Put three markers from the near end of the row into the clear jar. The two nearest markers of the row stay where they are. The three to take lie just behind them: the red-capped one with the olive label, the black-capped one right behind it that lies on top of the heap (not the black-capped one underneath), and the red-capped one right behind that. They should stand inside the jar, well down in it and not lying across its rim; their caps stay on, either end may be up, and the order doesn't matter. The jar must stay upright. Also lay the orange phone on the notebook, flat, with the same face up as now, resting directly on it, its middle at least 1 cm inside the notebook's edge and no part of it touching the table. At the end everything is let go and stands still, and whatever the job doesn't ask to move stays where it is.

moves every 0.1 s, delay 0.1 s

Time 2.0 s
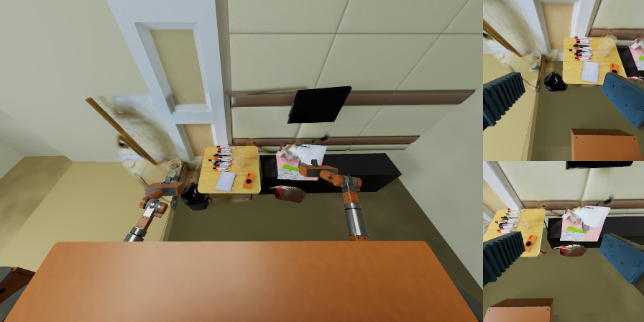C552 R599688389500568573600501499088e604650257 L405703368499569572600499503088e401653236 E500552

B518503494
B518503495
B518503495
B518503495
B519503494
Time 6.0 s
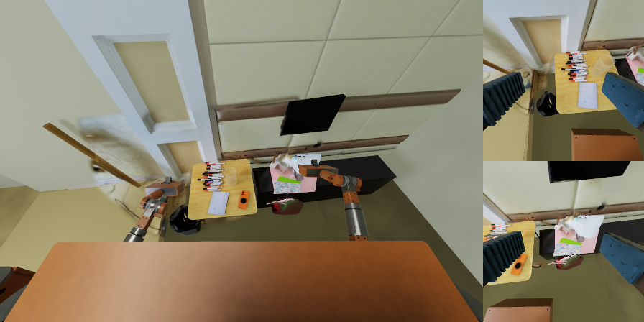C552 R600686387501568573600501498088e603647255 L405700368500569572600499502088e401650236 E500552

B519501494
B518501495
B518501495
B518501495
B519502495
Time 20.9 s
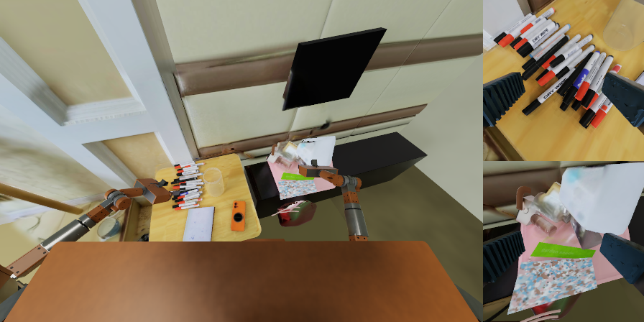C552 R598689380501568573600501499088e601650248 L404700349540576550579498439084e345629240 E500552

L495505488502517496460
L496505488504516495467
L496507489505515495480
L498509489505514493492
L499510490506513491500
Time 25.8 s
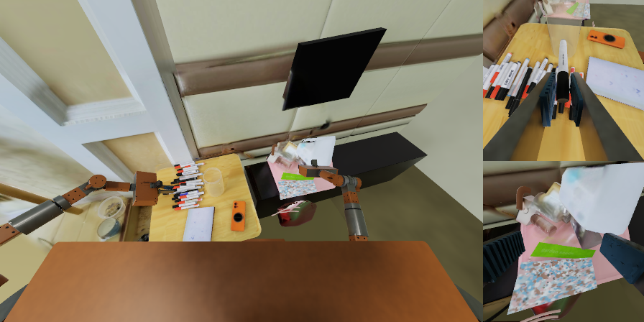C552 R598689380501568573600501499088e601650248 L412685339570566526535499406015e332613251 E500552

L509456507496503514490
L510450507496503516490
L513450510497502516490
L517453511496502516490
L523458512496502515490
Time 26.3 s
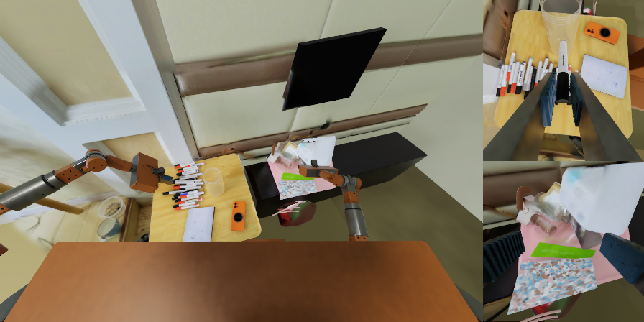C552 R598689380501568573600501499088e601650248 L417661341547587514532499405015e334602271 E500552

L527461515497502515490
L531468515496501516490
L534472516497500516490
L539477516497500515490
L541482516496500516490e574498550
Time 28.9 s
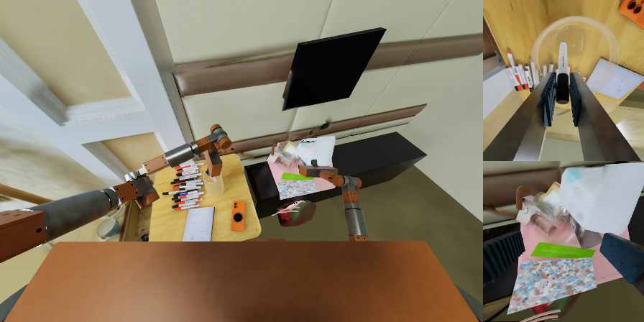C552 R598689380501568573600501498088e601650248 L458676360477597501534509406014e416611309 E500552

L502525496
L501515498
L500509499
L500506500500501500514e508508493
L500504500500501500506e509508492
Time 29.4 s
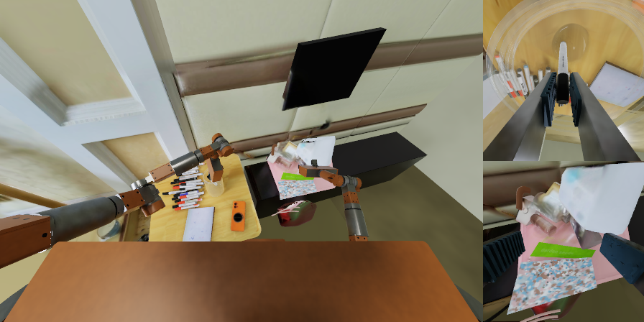C552 R598689380501568573600501498088e601650248 L458686360477597501534509406015e419617305 E500552

L502503498
hold
hold
hold
hold
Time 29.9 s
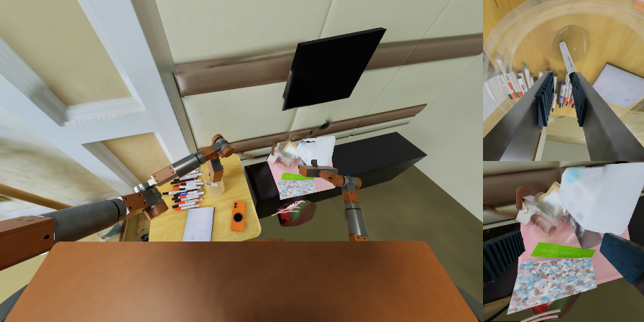C552 R598689380501568573600501498088e601650248 L458687360477597501534508406020e421618303 E500552

hold
L500483500
L500466500
L496456500501500497500
L491453498501500494500
L477474493503501486500
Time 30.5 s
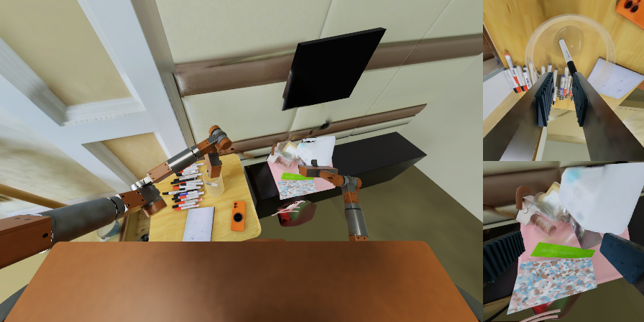C552 R598689380501568573600501498088e601650248 L457673358480598500533507406020e417619303 E500552

L467494489504503479500e441533471
L459511484503503477500e436537459
L463517485504503477500
L468532487503502480508
L475543490503501482508
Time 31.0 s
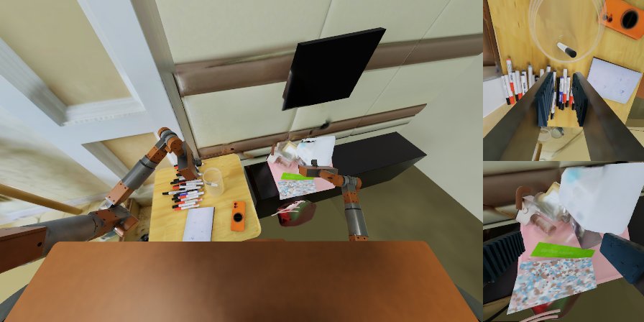C552 R598689380501568573600501498088e601650248 L442672353519598508529502404022e391631288 E500552

L486550493502500486500
L494554495502500490500
L500553497501500492500
L501551497501499494500
L501538499501500495500
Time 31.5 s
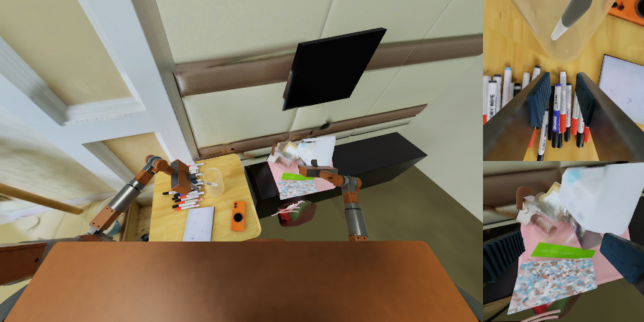C552 R598689380501568573600501498088e601650248 L437701352541590513529501404028e381640270 E500552

L501526499500500496500
L500516499
L501510499
L501507500501500499500
L501505500
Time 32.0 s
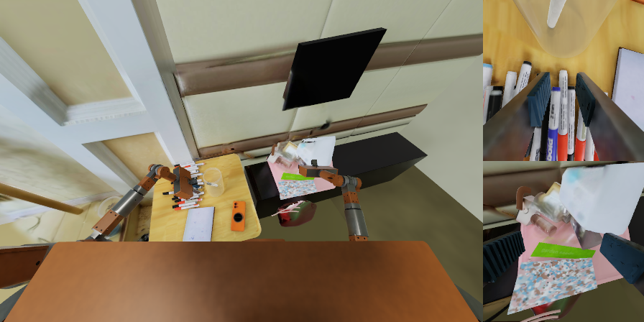C552 R598689380501568573600501498088e601650248 L438709352545588513529500404028e382642267 E500552

L500503499
hold
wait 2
L503508502500500500493
L507516503500500500493
L509517502
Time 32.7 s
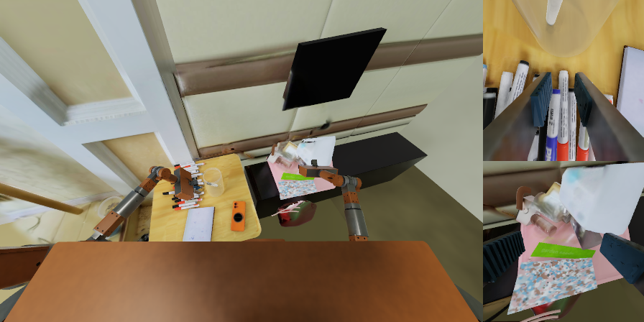C552 R598689380501568573600501498088e601650248 L439713352545588514529500404021e384643267 E500552

L508516502
L506512502
L505509501
L503506500
L502503500
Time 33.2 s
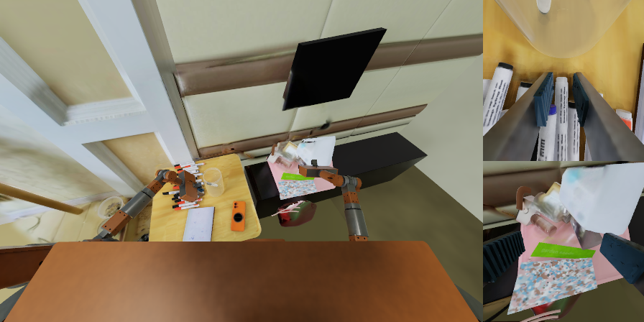C552 R598689380501568573600501498088e601650248 L442719352545588514529500404021e387643268 E500552

L501501500500500500492
L501501500500500500492
L500501500500500500489
L500500500500500500491
L500500500500500500491
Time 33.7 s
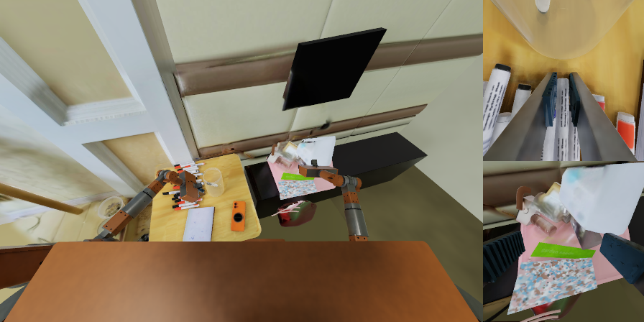C552 R598689380501568573600501498088e601650248 L442719352545588514529500404013e387643268 E500552

L500500500500500500495
L500500500500500500495
L500501500500500500495
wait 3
L499494496
L497489492
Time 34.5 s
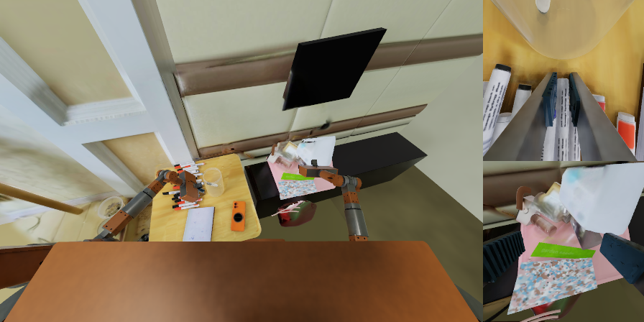C552 R598689380501568573600501498088e601650248 L443718353546588514529500404012e386643267 E500552

L492488489
L486489485500501499490
L478494484500503498490
L471500484500504498490
L474502488
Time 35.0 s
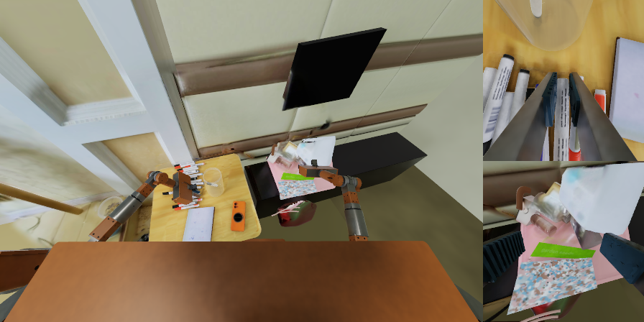C552 R598689380501568573600501498088e601650248 L436714346548587513526500403012e380643262 E500552

L479503491500501499490
L486503494
L490503497
L494503498500500500514
L496502499500500500510
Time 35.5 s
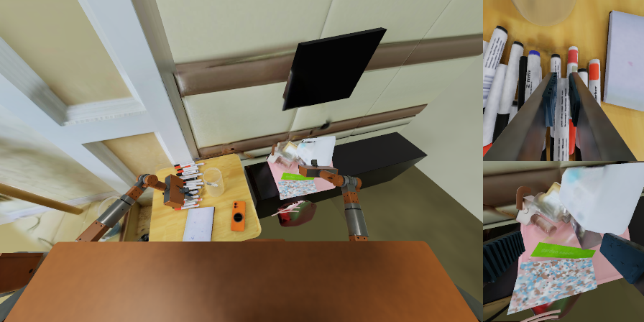C552 R598689380501568573600501498088e601650248 L428715343549586512524500403014e374642258 E500552

L498501499500500500507
hold
hold
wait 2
L488489497501500499505
L476478493501500497505
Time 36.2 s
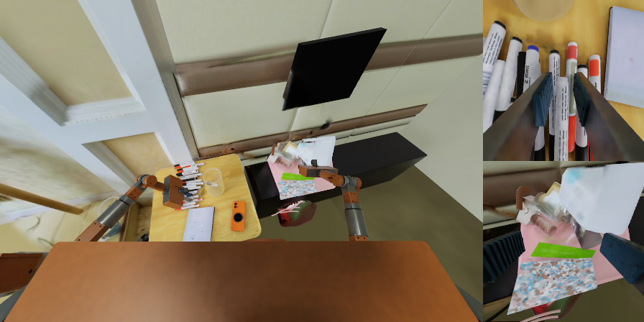C552 R598689380501568573600501498088e601650248 L425713342550585512524500403024e370642256 E500552

L465482492502500491500
L460489491504500485500
L456493490504499483500
L458494490504499483500
L459494491504499484500
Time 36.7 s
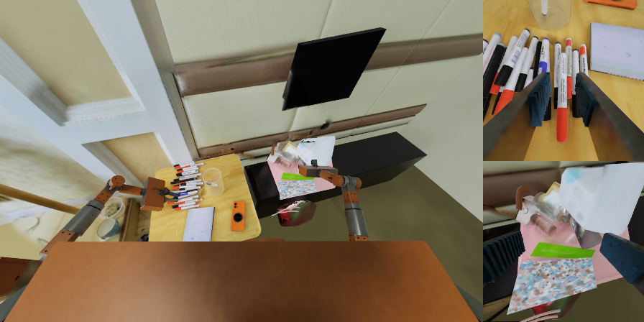C552 R598689380501568573600501498088e601650248 L408706338569571517523500403027e359638250 E500552

L459493492504499483500
L469498495503499486500
L479502498503499490500
L493505500501500494500
L501506503
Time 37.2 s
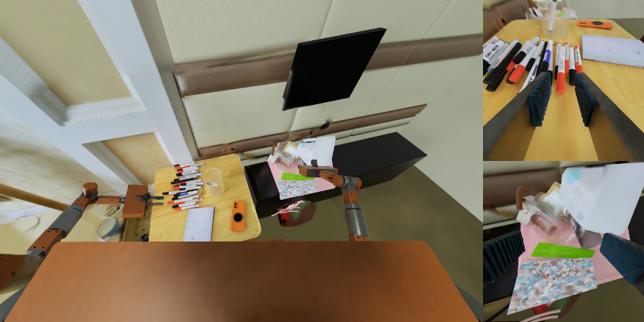C552 R598689380501568573600501499088e601650248 L392706333583551521524500403027e355634252 E500552

L504504502
L503503501
L501502500
hold
hold
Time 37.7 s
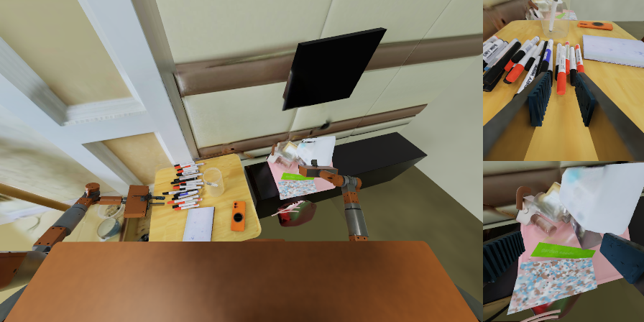C552 R598689380501568573600501498088e601650248 L393707334584550520524499403027e357634255 E500552

hold
L504507502
L508514504
L509514505
L509511504
L507508502
L505505501
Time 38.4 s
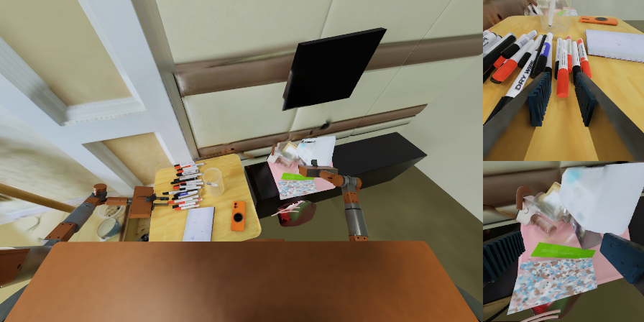C552 R598689380501568573600501498088e601650248 L397713335584550520524499403027e360635259 E500552

L503503501
L502502501
L501502500500501500492
L501501500501501500492
L500500501500500500486
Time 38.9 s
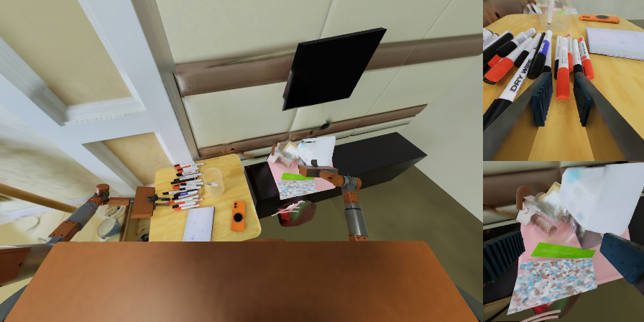C552 R598689380501568573600501498088e601650248 L398715336584550520523500403021e361635261 E500552

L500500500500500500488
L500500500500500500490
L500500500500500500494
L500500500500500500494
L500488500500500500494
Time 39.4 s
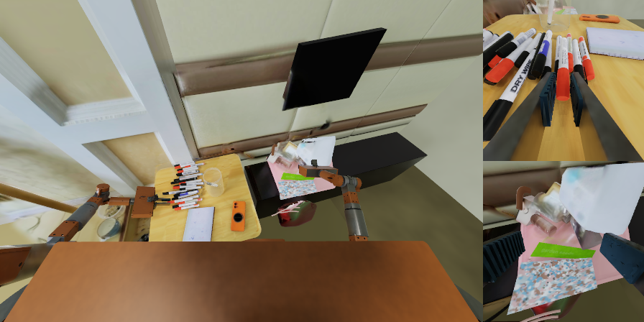C552 R598689380501568573600501498088e601650248 L398715336584550520523500403015e361635259 E500552

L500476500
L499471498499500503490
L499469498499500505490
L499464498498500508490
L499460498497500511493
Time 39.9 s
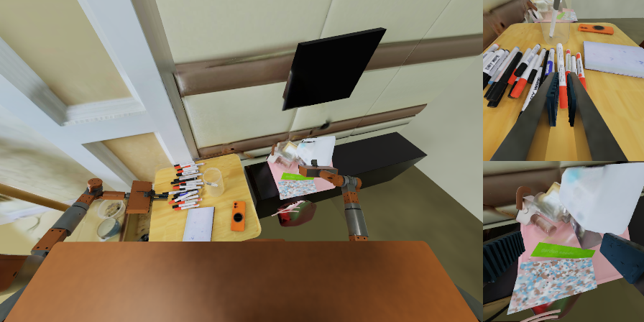C552 R598689380501568573600501498088e601650248 L398698336581556519524499403000e355635250 E500552

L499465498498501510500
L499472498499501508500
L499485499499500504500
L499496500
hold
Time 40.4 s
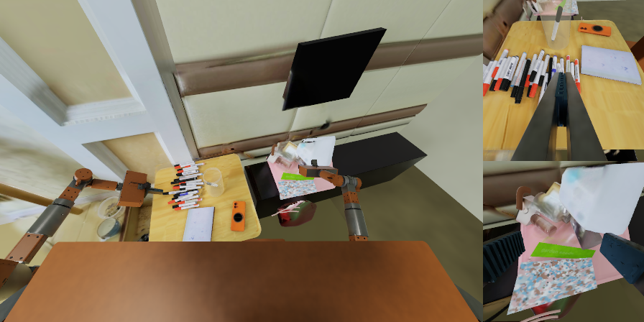C552 R598689380501568573600501498088e601650248 L398686336574565518523500403000e350632245 E500552

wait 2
L498515498501497497530
L495529497503494493530
L494536495503492491523
L494537496502492490511
L496528496501494493500
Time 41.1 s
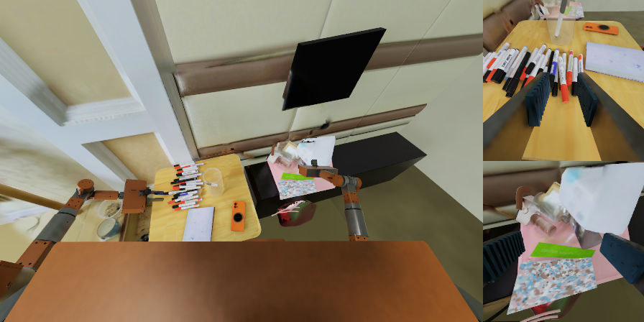C552 R598689380501568573600501498088e601650248 L395700334579555527533500405030e355636242 E500552

L497519498501495495500
L498512499501497497500
L499508499501499498500
L499505500
L499504500500499499500
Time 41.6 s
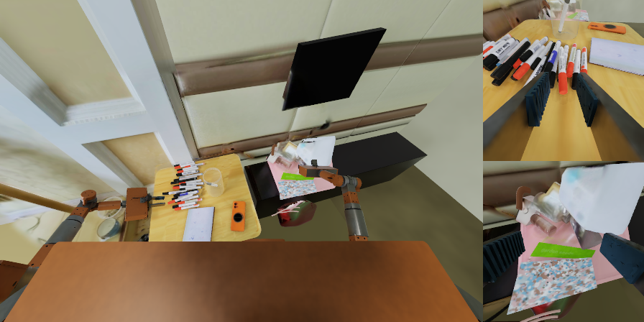C552 R598689380501568573600501498088e601650248 L394706334580550532537500407030e359639242 E500552

hold
hold
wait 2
L505507501500499500500
L510514503500498500500
L510515503
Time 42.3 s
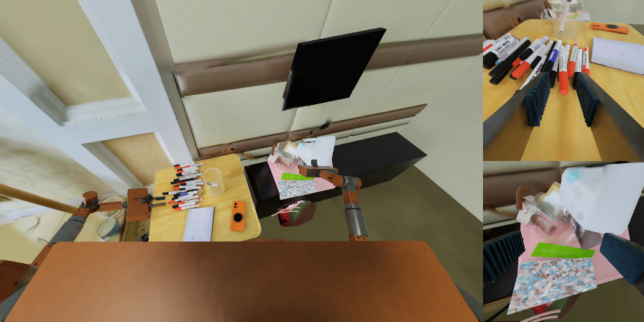C552 R598689380501568573600501498088e601650248 L396709334580550534539500408030e361639243 E500552

L509512503500499500500
L507508503
L506506502
L503504501
L502502501
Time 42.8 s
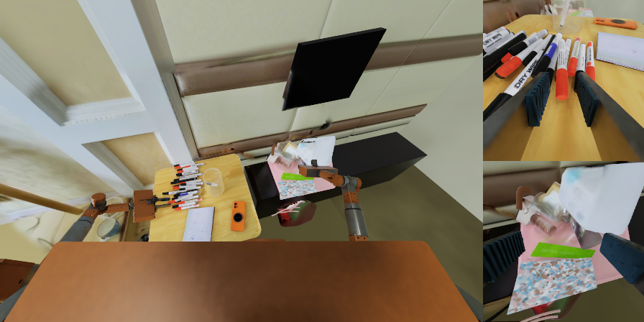C552 R598689380501568573600501498088e601650248 L399713335580550535540500408030e364641244 E500552

L501501501500500500492
L500501500500500500492
L500501500500500500485
L500500500500500500486
L501500500500500500489
